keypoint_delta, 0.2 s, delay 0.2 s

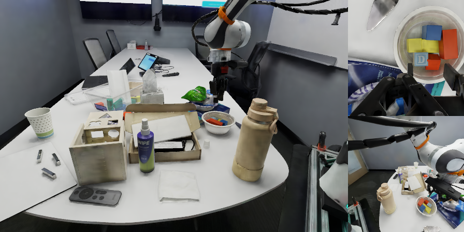R 215 312 803, 6 98 -17, -63 -10 -77, 49. Camera 449, 1 45 89, 100 -2 0

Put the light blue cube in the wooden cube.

R498505503500499492505499499
